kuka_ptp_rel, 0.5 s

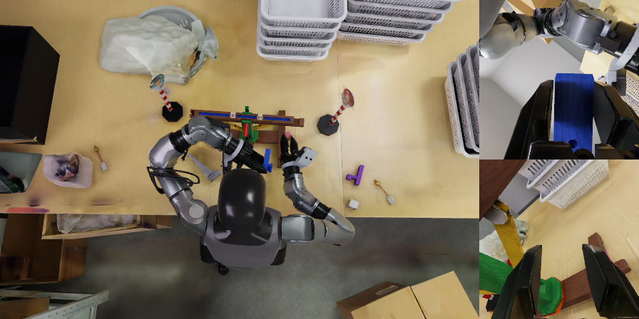R joints -15 -52 40 -41 72 -25 -42, 295 -116 162, 97 15 -20, -1 -75 -66, 34. L joints -97 56 -49 -5 52 -71 17, 168 -42 287, -35 -85 -39, 78 -4 -62, 30. Camera -48 9 1340, 21 2 -98, 10 -100 0

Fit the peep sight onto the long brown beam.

R: GRIP(34.7)
L: PTP_REL {A1 -0.81, A2 -0.21, A3 -3.04, A4 -5.10, A5 7.36, A6 -5.80, A7 -2.83}
L: GRIP(0.0)
